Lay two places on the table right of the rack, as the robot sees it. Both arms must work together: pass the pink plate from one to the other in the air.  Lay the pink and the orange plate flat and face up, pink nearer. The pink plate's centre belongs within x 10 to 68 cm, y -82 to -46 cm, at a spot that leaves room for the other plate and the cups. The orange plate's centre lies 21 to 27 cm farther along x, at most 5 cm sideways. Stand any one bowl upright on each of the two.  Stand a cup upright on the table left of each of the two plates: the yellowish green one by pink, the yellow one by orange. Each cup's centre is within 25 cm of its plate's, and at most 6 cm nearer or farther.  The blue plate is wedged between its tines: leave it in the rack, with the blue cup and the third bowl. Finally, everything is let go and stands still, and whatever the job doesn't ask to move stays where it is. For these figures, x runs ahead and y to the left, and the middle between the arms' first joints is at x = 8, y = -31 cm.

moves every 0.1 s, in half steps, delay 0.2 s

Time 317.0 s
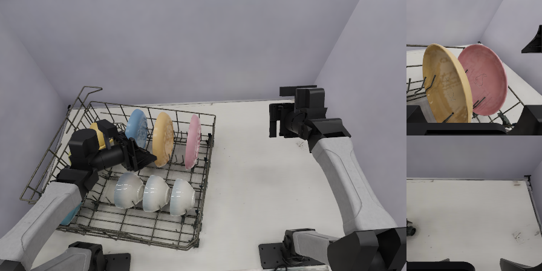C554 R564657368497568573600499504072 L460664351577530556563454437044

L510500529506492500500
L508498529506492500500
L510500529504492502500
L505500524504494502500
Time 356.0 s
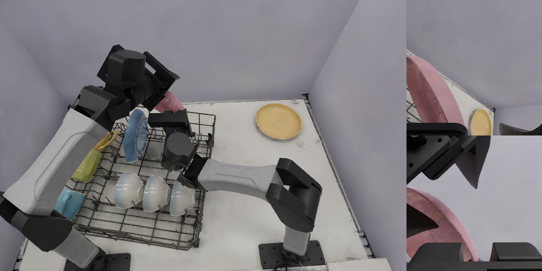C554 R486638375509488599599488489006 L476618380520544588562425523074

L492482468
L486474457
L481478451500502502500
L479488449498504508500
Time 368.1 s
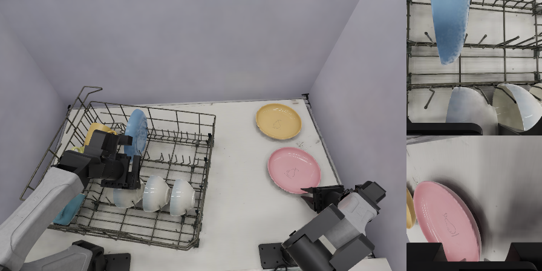C554 R586699330490580559503559420025 L439679331525589537597479486062

R489452489504494502500 L502480494501512452490
R486450493504496502500 L502480494502512454490
R484452495504496504500 L504480494502514460490
R484460497504498504500 L508482494504514464490
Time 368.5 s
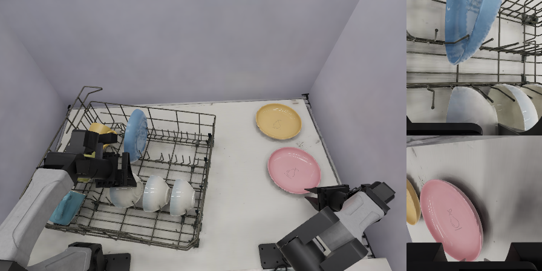C554 R587693328490580559505559420025 L437679331542583536591459489062

R486472499504498506500 L510484495503514474490
R486476499 L512484495503512476490
R488478501 L512484497503512478490
R490474503 L508484498503510478490
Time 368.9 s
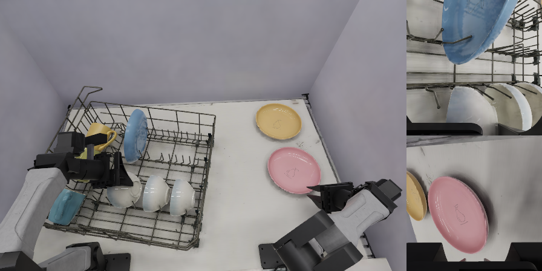C554 R586688327489581558504559419025 L436678331551578535585449488062

R494474504 L506484500505508478490
R494472504 L506482500505508476490
R492474504 L506482500505508478490
R492480504 L508484500505508482490
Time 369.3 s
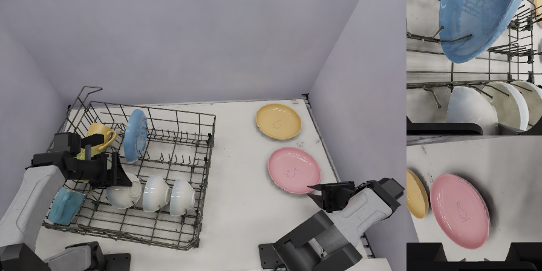C554 R586685327488581558504559419025 L435678331556575534582444488062

R492486504 L510484501505508486490
R494492504 L512482501507508488490
R494492506 L512482501507506488490
R496492506 L510482503507506488490
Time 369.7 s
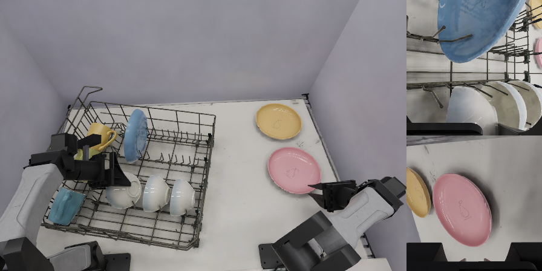C554 R585684327488581558504559419025 L435678330559574533580441488062

R498494504 L508484502507504490490
L506488502504504494490
L504490504
L502492504
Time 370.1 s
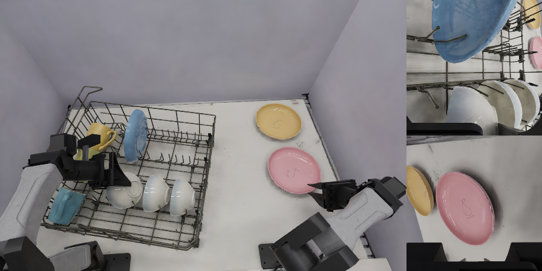C554 R585683328488579560504561421025 L436677330563570533577438486062

L500494504
L500496506
L500496504
L500498504
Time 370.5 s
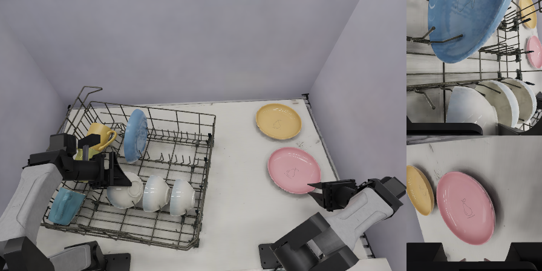C554 R585683328488579560504561421025 L437677330564570533576437485062

hold
hold
hold
R500494508500494498523 L494500502498498496490
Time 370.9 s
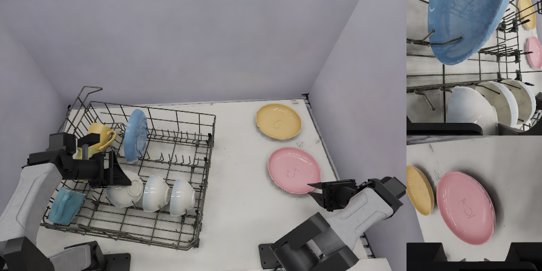C554 R585683328488579560504561421025 L436676331564570533576437484062

R497486516500488496523 L488496503498498492490
R493476526500478496513 L488490501499498490490
R488472533500472496500 L490484499500500492490
R484470535500470498500 L498474496502504494490
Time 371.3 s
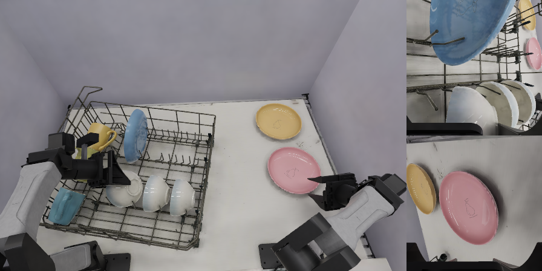C554 R585680330486579560510562422050 L435676331565569533575436487062

R482472535500468498500 L500470494500504496490
R478474535500468498500 L502462494
R474474537500468500500 L502460492498502500490
R468474536502468500500 L504452492500500506490
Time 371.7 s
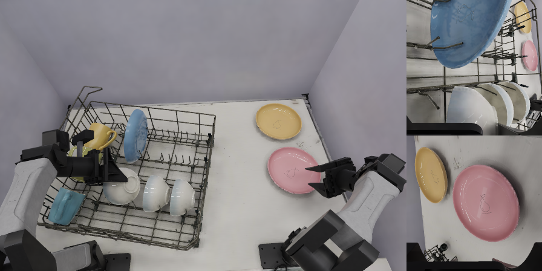C554 R583674337478578559525562426048 L434672332566567534574435485062

R468474536502468500500 L506448492501500510490
R464476536502466500500 L508436492505502524490
R462478538502466500500 L509428490508504536490
R458478538502466500500 L505436488514510543490
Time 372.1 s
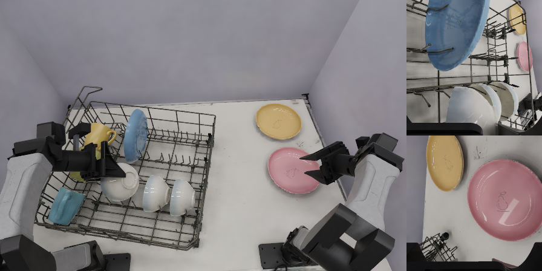C554 R578669344469577556538563433048 L436663333565569534576437483062

R456480536502466500500 L497454486516512545490
R454480534502468500500 L489476485516514545490
R452482533502468500500 L485484489518518545490
R448484531500468500500 L482484495521520547490
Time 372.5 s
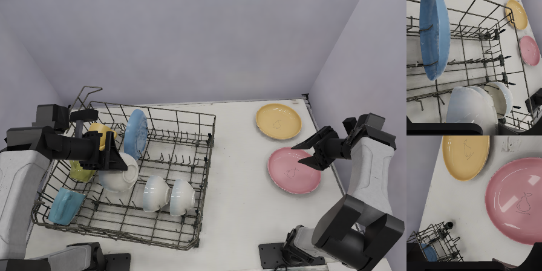C554 R572664351461576551551565443048 L439652333555575536583454469062

R446484533500466500500 L480480501525522547490
R442486531500466500500 L482480505527524548490
R440488529502466500500 L479482509529524548490
R437490525502466500500 L481484515529526548490
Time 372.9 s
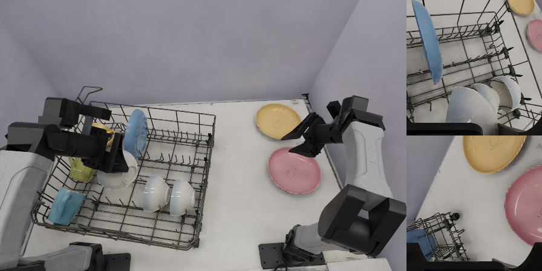C554 R563660358453576545561565455048 L440647332546581538585474453062

R435490522500468500500 L483484519529526548490
R431492520500468500500 L485484525529526548490
R429492520500466500500 L486484531531524548490
R427494516500466502500 L490486536531524550490
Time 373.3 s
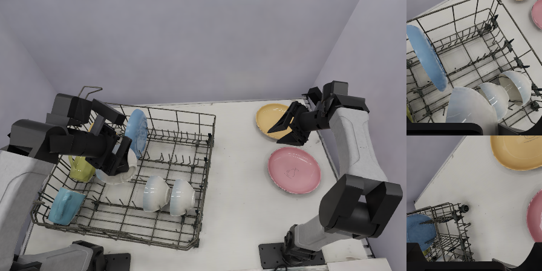C554 R553657363446575539569566469048 L442644333537583542578496438062

R427496514500466502500 L494486538533524550490
R423498508500468502500 L500484544533524548490
R422500506500468500500 L503484548535524548490
R418500504500466500500 L509484555538524546490
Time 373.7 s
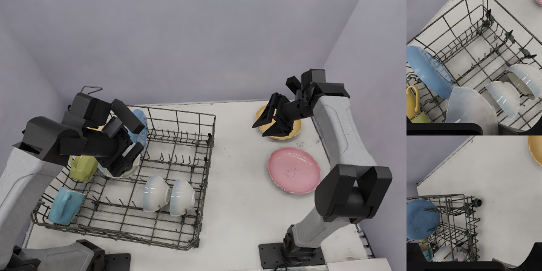C554 R540655366439574530573567484048 L445643335529585545565518426062

R418502502502466500500 L515484555540524546490
R416504497500466500500 L523486555542524546490
R416506493500468500500 L527490556542524546490
R414506489500468502500 L531498554542522546490
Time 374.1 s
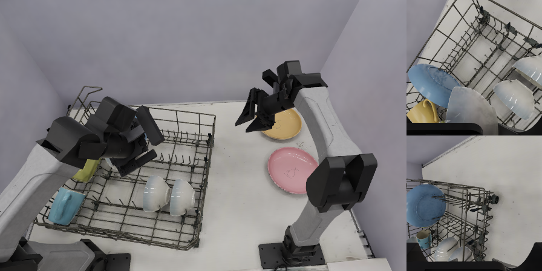C554 R526653367435573521574567500048 L450643339521584551546538420062

R413508485500468502500 L533506550539522548490
R443510487498478500500 L518506541532512538490
R443510485498476500500 L522508537532512536490
R437512481498474500500 L526510535536514538490
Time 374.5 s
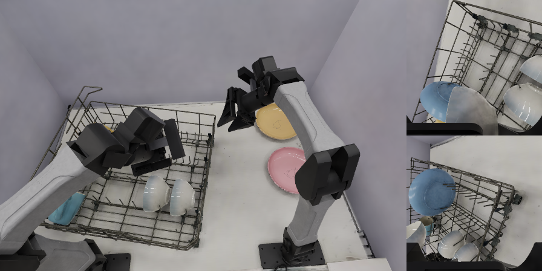C554 R512652366431571511572567515048 L459645342515580558524554420062

R451512487498480500500 L518506531530510534490
R443516479498478500500 L527514525530512534490
R447516477496480498500 L525512525532510532490
R447514481498480500500 L521512521532510534490
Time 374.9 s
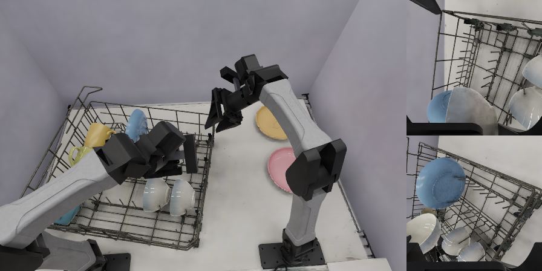C554 R503651363430571505570568524048 L465648344511576564509563423062

R451514481498482500500 L521512517530510532490
R461516482496484498500 L515508519529506528490
R471516486496488498500 L507504518527504523490
R477516489496490498500 L503500516525502521490
